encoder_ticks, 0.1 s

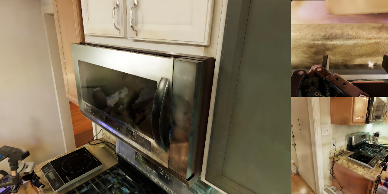R joints 13 -60 -119 -153 -81 158 -31, 168 -359 22, 49 -4 -87, 8 100 1, 88. Camera -126 -1543 1008, 70 62 -35, 67 -74 0
2201,1369,695,311,1131,3845,1698,88

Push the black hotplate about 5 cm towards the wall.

2241,1356,673,331,1096,3857,1731,88
